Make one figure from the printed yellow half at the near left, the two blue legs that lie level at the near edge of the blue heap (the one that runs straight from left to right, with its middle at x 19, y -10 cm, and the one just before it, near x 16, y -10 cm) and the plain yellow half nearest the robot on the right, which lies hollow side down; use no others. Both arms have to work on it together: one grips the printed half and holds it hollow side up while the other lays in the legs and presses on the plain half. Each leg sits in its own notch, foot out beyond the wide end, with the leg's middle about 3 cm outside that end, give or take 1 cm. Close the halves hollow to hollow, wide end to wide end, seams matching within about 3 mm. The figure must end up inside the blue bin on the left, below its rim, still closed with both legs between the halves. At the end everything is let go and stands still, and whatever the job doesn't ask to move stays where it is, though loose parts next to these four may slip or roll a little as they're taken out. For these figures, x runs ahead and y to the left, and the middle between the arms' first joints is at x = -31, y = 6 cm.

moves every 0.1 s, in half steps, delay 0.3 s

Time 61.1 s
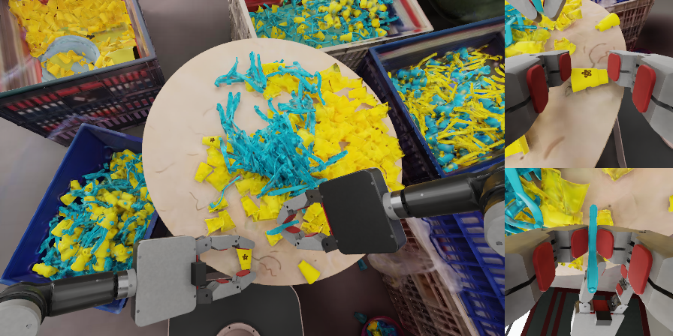C573 R531652260448585491526506404011e612561215 L511657240584553512505514401051e408579175

L500506500
L500508500
L500508500
L500504500500500500519
L500502502498500500519
L500500502498500500505
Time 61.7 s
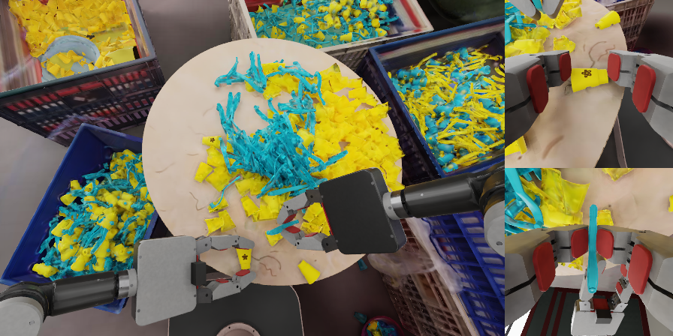C573 R531652260448585491526506404011e612561215 L511659240584553512505514401051e408578176

hold
L496482500
L492466497
L490450499502500500472
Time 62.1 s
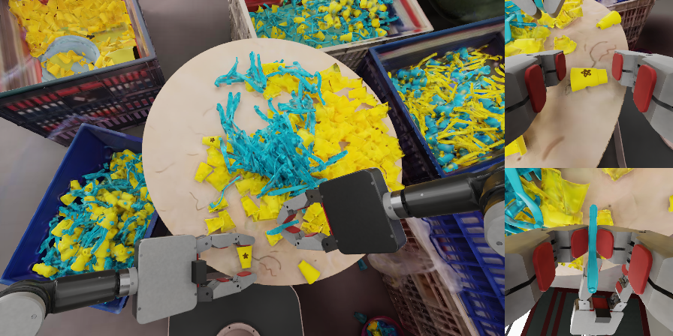C573 R531652260448585491526506404011e612561215 L511659240584553512506513401069e408578176

L490438501502500500471
L503448514500496496500
L515462531501490492500
L521468538501488490500
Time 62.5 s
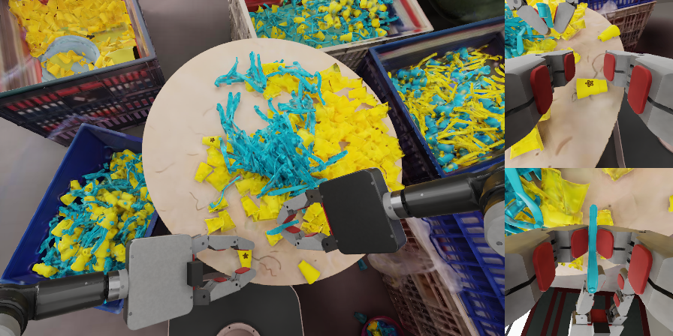C573 R531652260448585491526506404011e612561215 L509647240584553512506513401040e406580173

L525470542501488490500
L525470542501488490500
L525470542501488488500
L519478532501492492500
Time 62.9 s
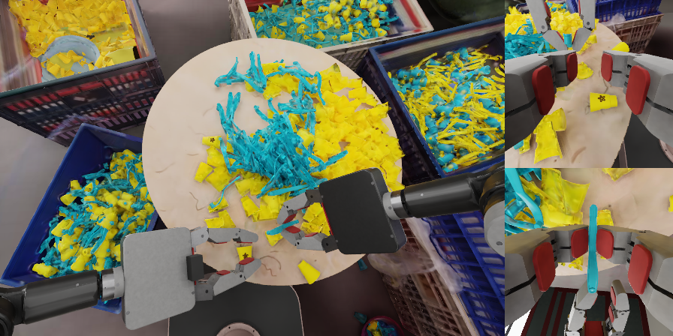C573 R531652260448585491526506404011e612561215 L513640248586547519515513402039e408580172

L512484521500494494500
L507492511
hold
hold
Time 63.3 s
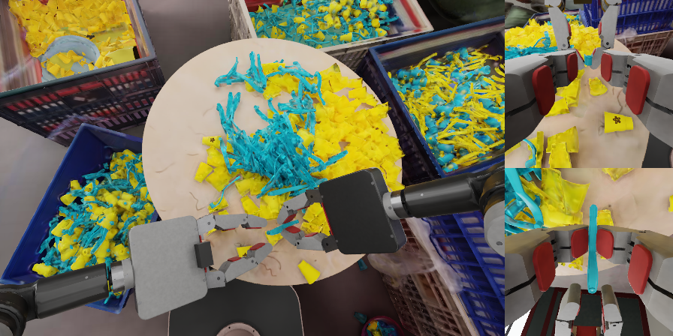C573 R531652260448585491526506404011e612561215 L517635255587541526523513403038e411580172

hold
L504502498502500500496
L508504499504498502500
L516506499504496502500
L522508498506498500500
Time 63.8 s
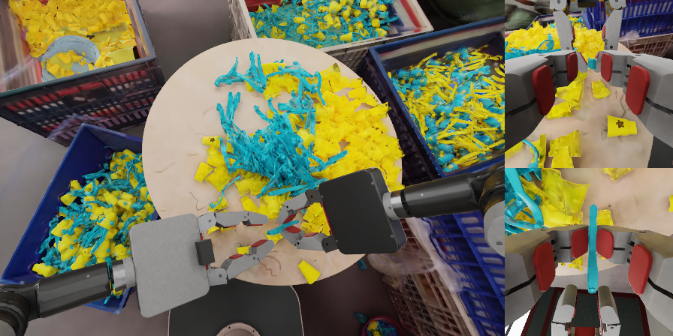C573 R531652260448585491526506404011e612561215 L518635256587541527523513404033e412580171

L524510500
L524512504502498500500
L525510508
L526510506
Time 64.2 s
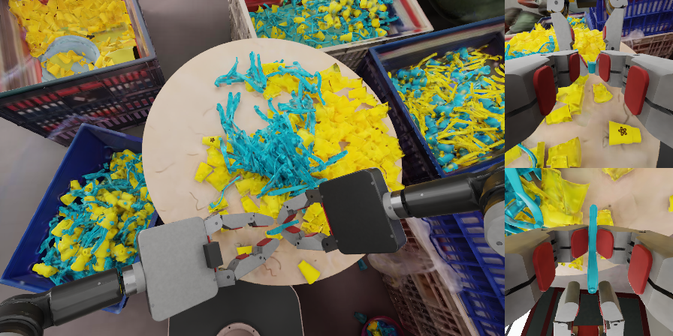C573 R531652260448585491526506404011e612561215 L522637255586541530525516405033e415581170

L518506505
L512504503
L506502502500500500492
L502500500500500500492
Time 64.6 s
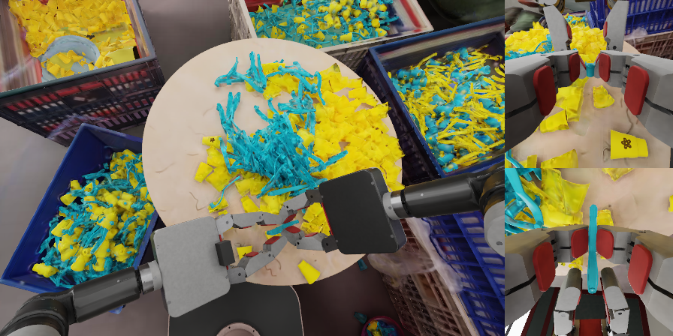C573 R531652260448585491526506404011e612561215 L526639257586541531526517405033e418580171

hold
hold
hold
L502500502500500500495
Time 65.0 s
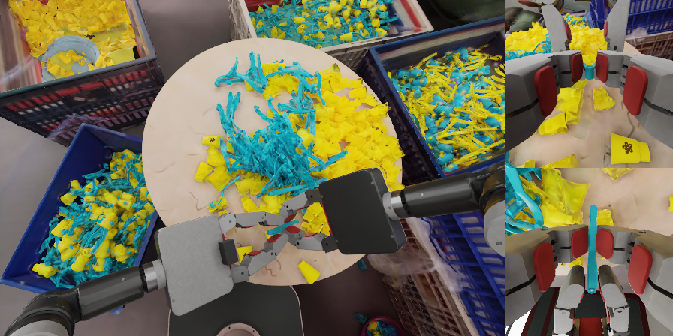C573 R531652260448585491526506404011e612561215 L527639257586541531526517405024e418579172

L502502502500500500495
hold
hold
Le489498507
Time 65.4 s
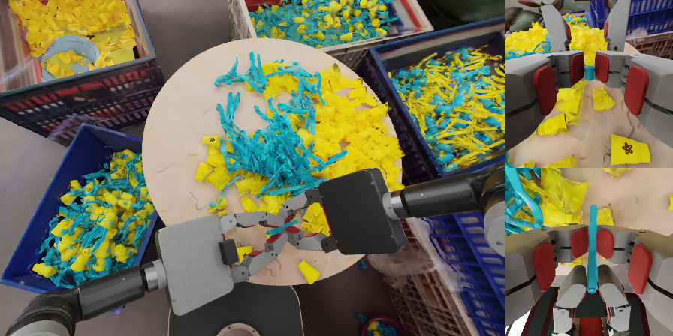C573 R530651260448585491526506404011e612561215 L527639257586541531526518405018e418579172

Le489498507
hold
hold
hold
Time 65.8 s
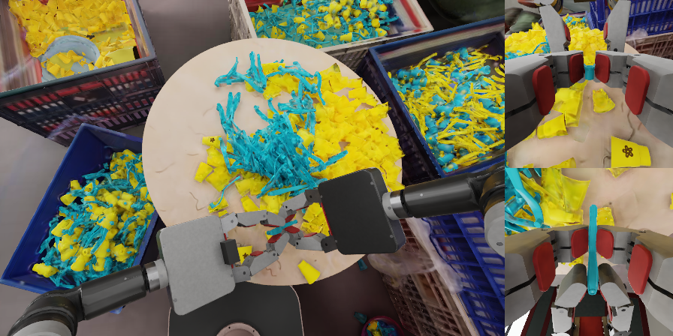C573 R530651260448585491526506404011e611561215 L528639257586540531526517405017e418579173

hold
R502498500500500500516
R504496500500500500516
R504496500
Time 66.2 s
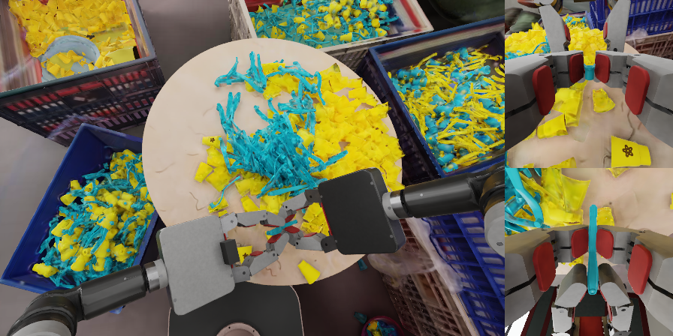C573 R530651260448585491526506404011e612561215 L528639257586540531526517405017e418579173

R502496502
R502498502502500498500
R504500500502502494500
R508502501505502488500
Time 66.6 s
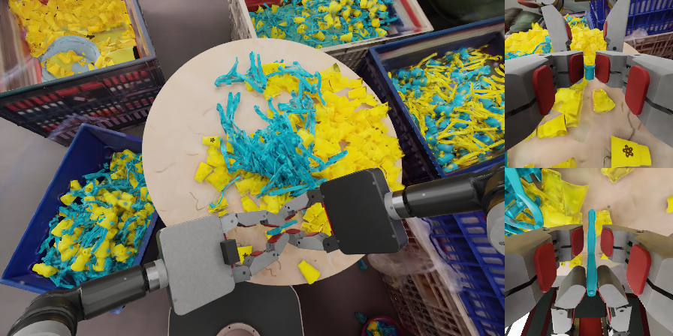C573 R532651260448585491526506404026e612561215 L528639257586540531526518405017e417579173

R508504503507502487500
R504502502505500490500
R504502500503500492500
hold
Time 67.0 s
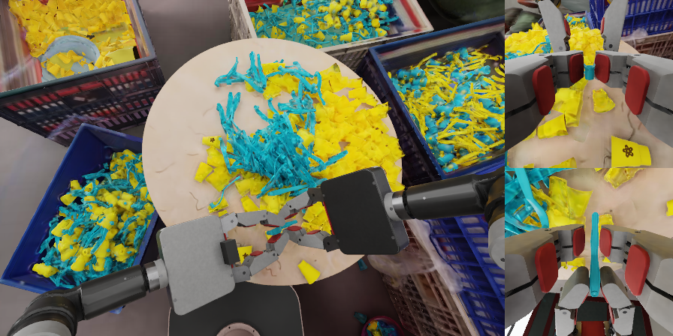C573 R534651261455589496525508403025e612561215 L528639257586540531526517405017e417579173

hold
hold
hold
R494500498
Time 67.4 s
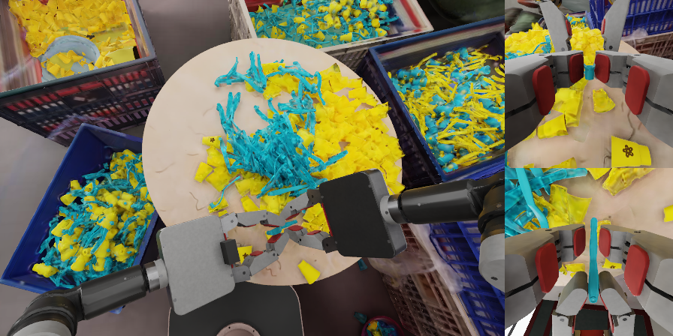C573 R534652261458591496525508403024e611562215 L528639257586540531526518405017e417579173

R488498495
R494498496
hold
hold
hold
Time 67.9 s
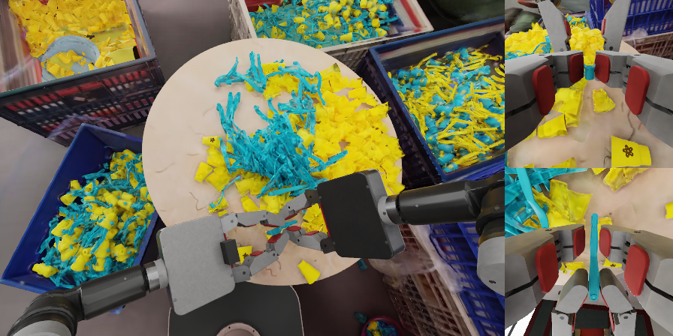C573 R533651261458591496525508404025e610562214 L528639257586540531526518405017e417579173

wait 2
R498502500
R498504498
R500504498500500500491
R498502500500500500491
R498504500500500500496
R498504500500500500495
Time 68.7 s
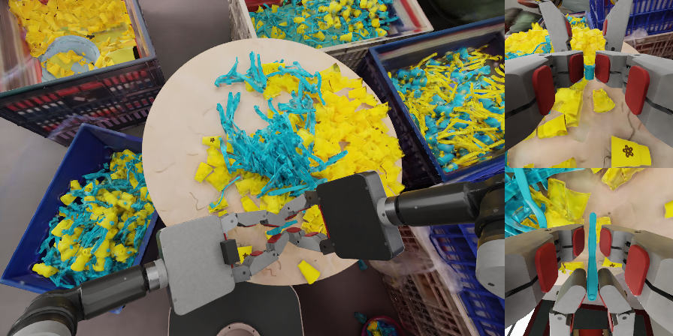C573 R533652260458591496525508404019e610562214 L528639257586540531526517405017e417579173

R498504500
hold
hold
hold
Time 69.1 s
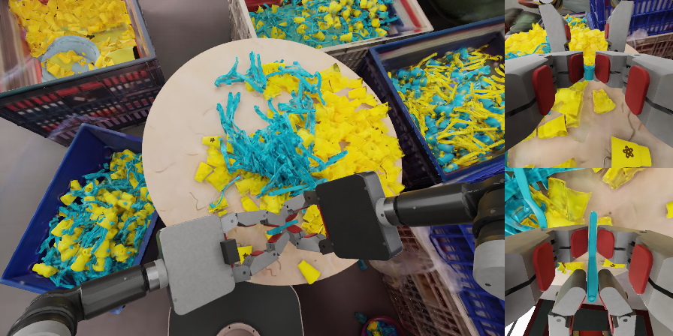C573 R532652261458591497525508404011e610562214 L528639258586540531526517405017e417579173

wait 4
L500500500500500500519
L502500500500500500519
hold
hold
hold
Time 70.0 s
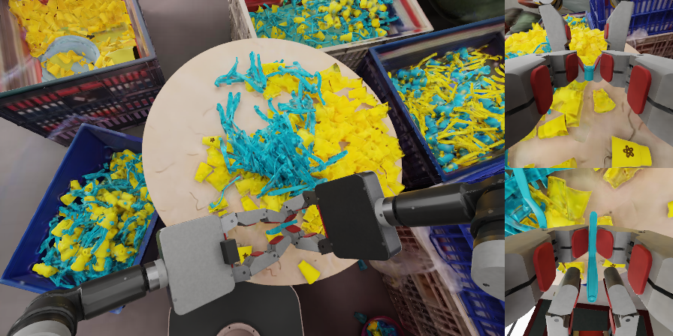C573 R532652261458591497525508404011e610562214 L528639258586540531526517405037e417579173

hold
hold
hold
L490496495
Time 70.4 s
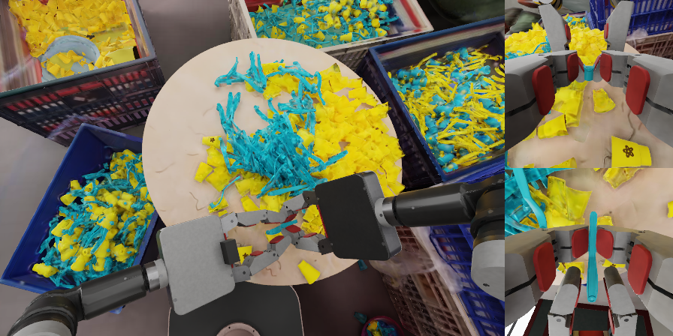C573 R532652261458591497525508404011e610562214 L528639258586540531526517405034e417579173

L482492495
R504496500 L469488489500502500536
R510492501 L457484484500502502537
R520484500 L446500473498504506510
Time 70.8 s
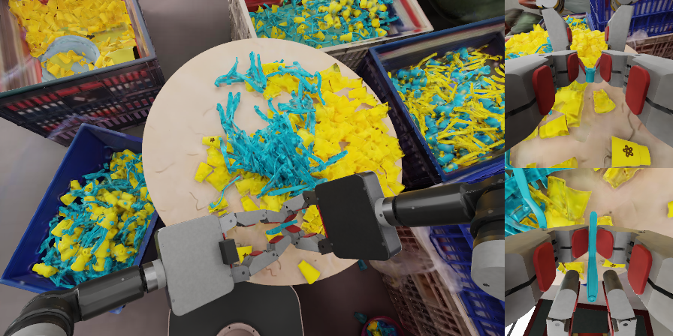C573 R532652261458591497525508404011e610562214 L526638257586540531526517405035e415580171

R528476498 L441516465495506510500
R530474498 L435526461495508512500
R530476500 L431528458495512514500
R522484500 L441532461495510514500
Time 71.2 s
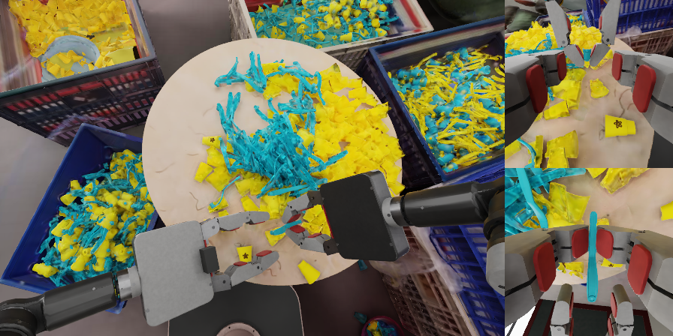C573 R536649260458591497525508404011e613562214 L515637251586544527522516404071e408581168

R514490501 L451534466497508512500
R506494502 L478538472498506506500
L501542482
L507530489
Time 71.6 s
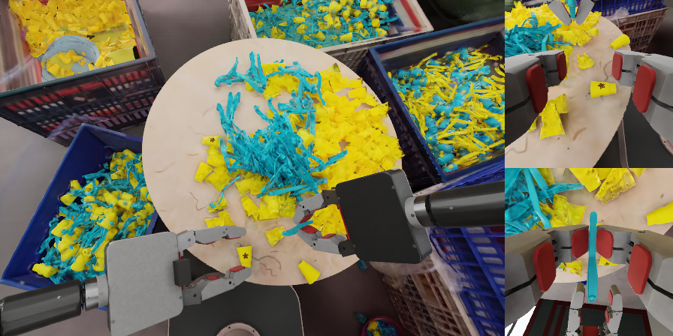C573 R541645260458591497525508404011e616562214 L502644243582553519513515402070e401581167

L507518493
L504510498
hold
hold
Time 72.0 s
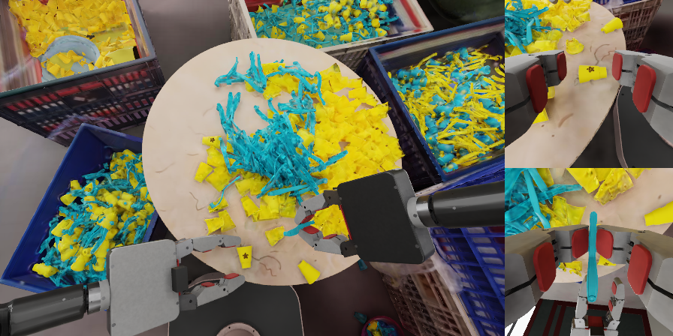C573 R541645260458591496525508404011e617562214 L503651240582554518512514402070e401581166

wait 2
L506504500
L512510501
L522518502500504500500
L528524502
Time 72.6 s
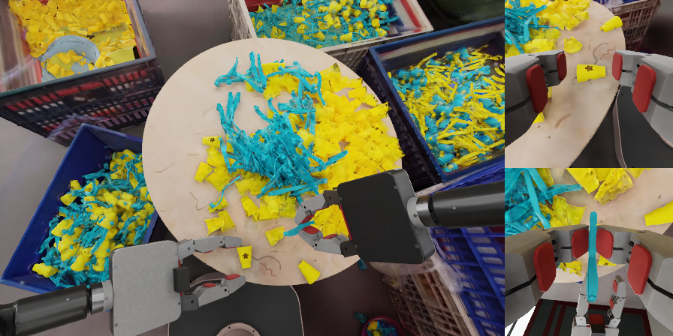C573 R541645260458591496525508404011e617562214 L503652240582554518512514402070e402581167

L522518504
L514512501500502500500
L508504501
hold
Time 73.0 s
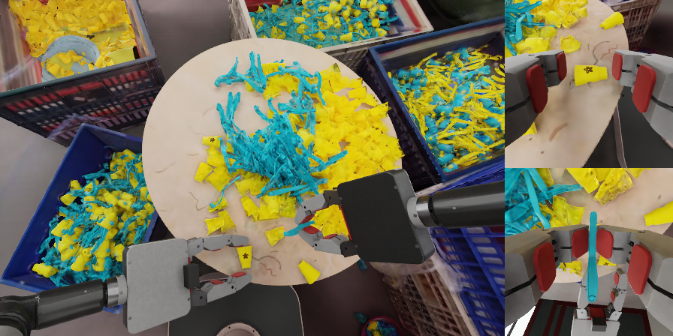C573 R541645260458591496525508404011e617562214 L508657240582554516510514402070e405581170

hold
hold
hold
L498504500
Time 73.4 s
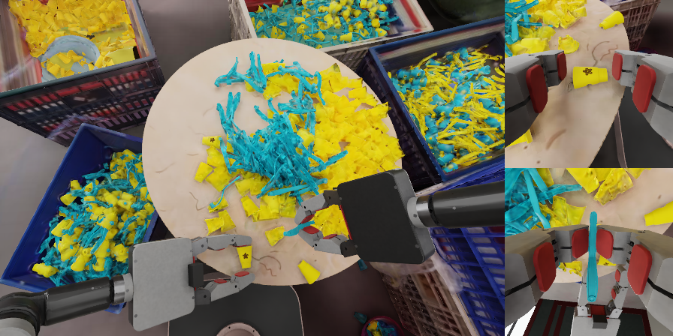C573 R541645260458591496525508404011e617562214 L509657240583554516509514401070e406580171

L500504500
L500504500
hold
L500504500
L500506500
L500504500
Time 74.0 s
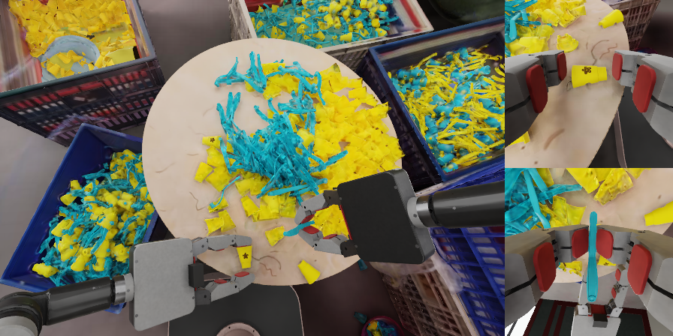C573 R541645260458591496525508404011e617562214 L509658240583554515509514401070e406580171

L500500500
hold
hold
hold
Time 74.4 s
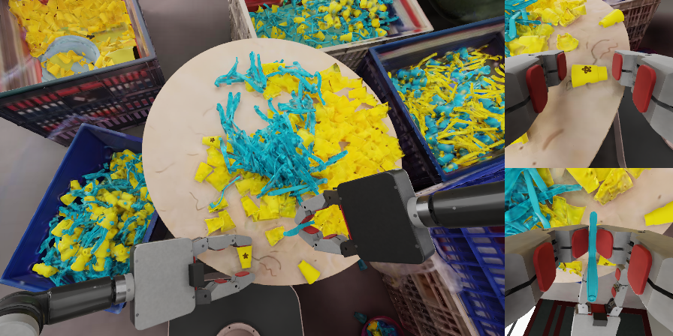C573 R541645260458591496525508404011e617562214 L509658240583554516509514401070e406580172

L500502500500500500482
L500502500500500500482
hold
hold
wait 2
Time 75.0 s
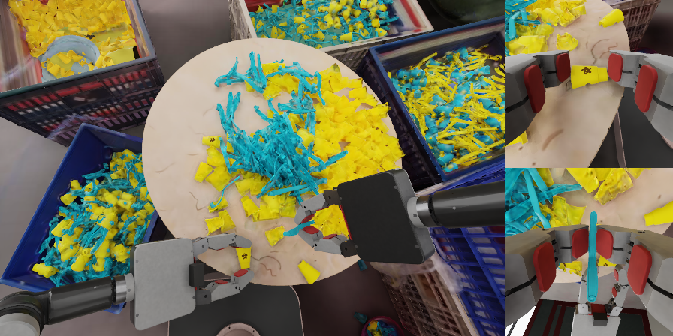C573 R541645260458591496525508404011e617562214 L509659240583554515509514401050e406580172

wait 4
L500492500
L500484500
L500474500
L500468500
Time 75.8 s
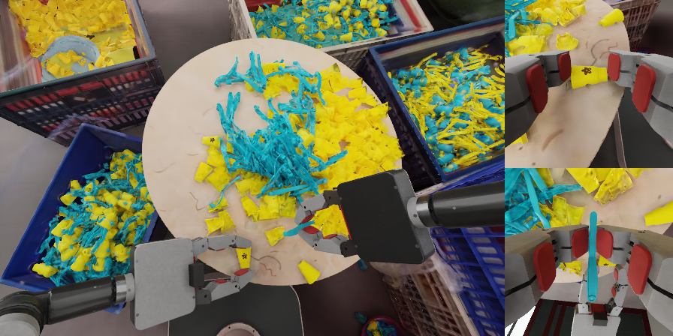C573 R541645260458591496525508404011e617562214 L509658241583554516510514401051e406580171

L500474500
L500484500
L500492500
hold
